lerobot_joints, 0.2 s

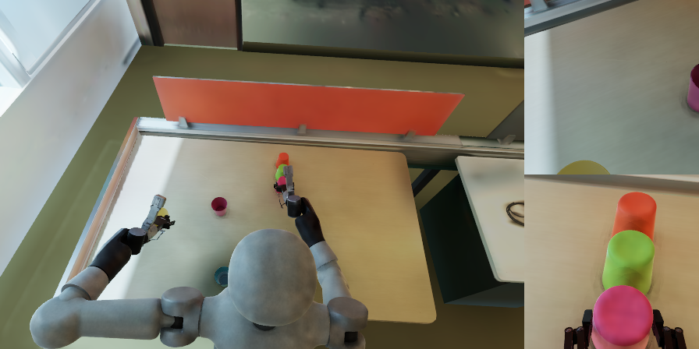R joints 40 7 -34 -57 36 33 -20, 677 -73 66, 80 14 -59, 17 -98 1, 61. L joints -34 97 66 -105 -76 12 -3, 422 446 131, 70 -12 -70, -30 -94 -14, 2. Camera -100 22 1344, 54 1 -84, 6 -100 3
{"right_j1.pos": 40.4, "right_j2.pos": 6.7, "right_j3.pos": -34.2, "right_j4.pos": -56.9, "right_j5.pos": 36.3, "right_j6.pos": 33.4, "right_j7.pos": -19.6, "right_grip.pos": 88, "left_j1.pos": -34.2, "left_j2.pos": 96.8, "left_j3.pos": 66.1, "left_j4.pos": -105.4, "left_j5.pos": -76.0, "left_j6.pos": 11.8, "left_j7.pos": -2.5, "left_grip.pos": 3}

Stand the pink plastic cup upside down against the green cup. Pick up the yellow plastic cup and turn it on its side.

{"right_j1.pos": 42.8, "right_j2.pos": 5.6, "right_j3.pos": -34.7, "right_j4.pos": -52.6, "right_j5.pos": 35.9, "right_j6.pos": 32.1, "right_j7.pos": -18.0, "right_grip.pos": 67, "left_j1.pos": -34.2, "left_j2.pos": 96.8, "left_j3.pos": 66.1, "left_j4.pos": -105.4, "left_j5.pos": -76.0, "left_j6.pos": 11.8, "left_j7.pos": -2.5, "left_grip.pos": 0}
